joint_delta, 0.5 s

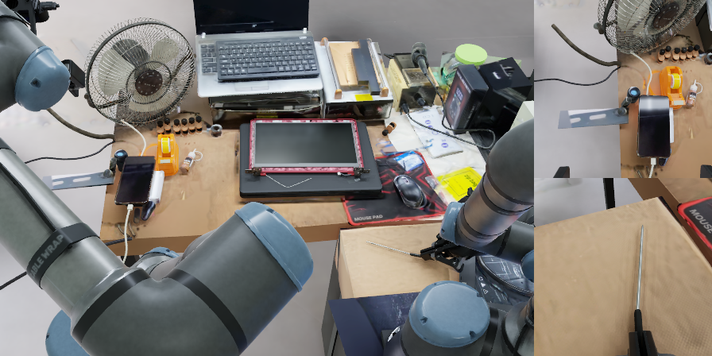R joints -117 -92 -154 -32 132 -103, 237 -375 24, 20 65 -74, 95 -31 -1, 7. L joints -44 -54 -110 -87 70 42, 374 367 413, 46 -1 -89, -1 -100 1, 88. Camera -391 25 1032, 66 -4 -75, -6 -100 0

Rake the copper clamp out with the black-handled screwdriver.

R502485497520500502493 L500500500500500500501
